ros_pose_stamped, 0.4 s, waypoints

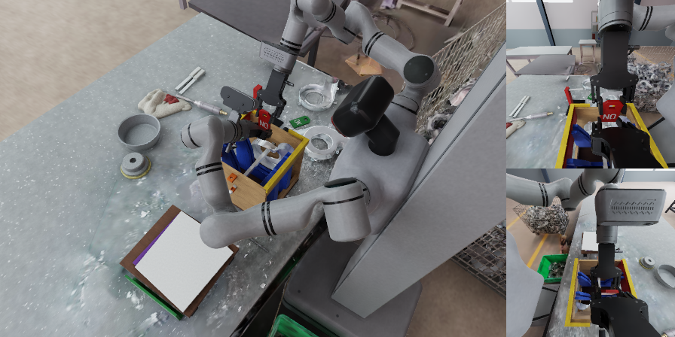R 326 2 344, 2 52 -85, 100 -2 0, 42. L 326 19 298, -3 -75 -66, -100 5 0, 41. Camera -27 595 1090, 31 -46 -83, -83 -56 0
right_pose: {position: {x: 0.3255, y: 0.0023, z: 0.3440}, orientation: {x: -0.689, y: -0.673, z: -0.194, w: 0.188}}
right_gripper: {position: 0.0416}
left_pose: {position: {x: 0.3261, y: 0.0193, z: 0.2978}, orientation: {x: 0.629, y: -0.659, z: 0.286, w: 0.298}}
left_gripper: {position: 0.0413}

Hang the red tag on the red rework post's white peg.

right_pose: {position: {x: 0.3249, y: 0.0025, z: 0.3434}, orientation: {x: -0.690, y: -0.673, z: -0.192, w: 0.185}}
right_gripper: {position: 0.0002}
left_pose: {position: {x: 0.3261, y: 0.0197, z: 0.2978}, orientation: {x: 0.629, y: -0.659, z: 0.286, w: 0.298}}
left_gripper: {position: 0.0566}
